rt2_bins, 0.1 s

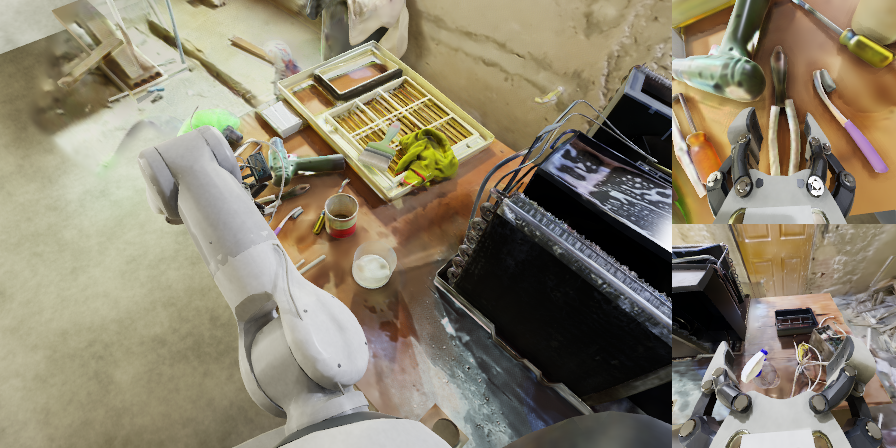R 457 -349 401, 93 26 -27, 26 -96 -1, 126. L 53 740 19, 75 17 -63, 9 -98 -16, 60. Camera -22 79 865, 20 52 -83, 93 -36 0

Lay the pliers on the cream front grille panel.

0 128 128 128 128 128 128 0 128 129 128 128 128 128 140
